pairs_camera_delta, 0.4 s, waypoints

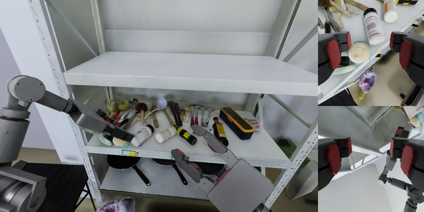R 106 137 596, -67 -59 46, -60 79 13, 106. L -185 130 786, 50 41 76, 64 41 -65, 106. Base. Camera 623, 1 -87 -50

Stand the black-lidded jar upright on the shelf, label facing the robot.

L: position x=+40 y=+3 z=+15 rotation rx=-0.1 ry=+0.7 rz=+0.2 | base forward=+0 left=+0 turn_left=-0.3
